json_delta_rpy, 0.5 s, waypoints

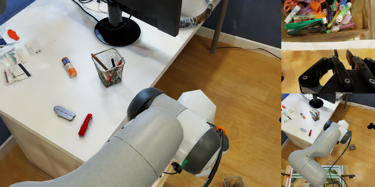R 500 -241 -300, 20 35 -92, 89 -45 2, 27. Camera -94 -152 900, 62 6 -78, 10 -99 0

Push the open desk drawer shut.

{"arm": {"position": {"x": 31.5, "y": 79.1, "z": 1.2}, "rotation": {"roll": 10.3, "pitch": -4.1, "yaw": 0.6}}}
